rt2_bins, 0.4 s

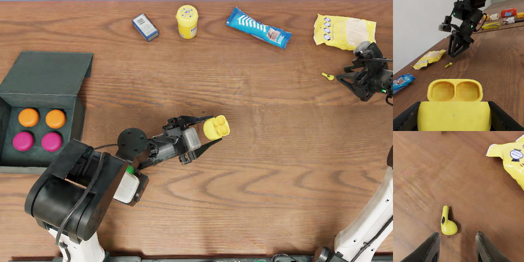R 488 -368 44, 54 54 -64, 70 -72 -2, 29. L 299 -9 143, 36 -93 -1, -91 -35 -24, 49. Camera 31 31 906, 33 -1 -94, -1 -100 1

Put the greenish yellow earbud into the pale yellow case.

0 128 127 129 128 128 128 171 128 128 128 128 127 128 148
